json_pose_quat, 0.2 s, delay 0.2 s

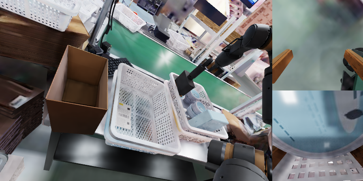R 461 -819 100, 4 -4 -100, -71 71 -6, 72. L 270 410 -401, 21 -1 -98, 0 -100 1, 72. Base. Head -49 54. Camera 330 -29 509, 33 -73 -60, -58 -66 48
{"right": {"position": [0.461, -0.819, 0.100], "rotation": [0.011, -0.383, 0.923, -0.028], "gripper": 0.072}, "left": {"position": [0.270, 0.410, -0.401], "rotation": [0.003, 0.994, 0.000, 0.107], "gripper": 0.072}, "base": [0.000, 0.000, 0.000], "head": [-0.850, 0.949]}

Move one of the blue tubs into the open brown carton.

{"right": {"position": [0.453, -0.828, 0.098], "rotation": [0.008, -0.359, 0.933, -0.026]}, "base": [0.000, 0.000, 0.001], "head": [-0.848, 0.949]}
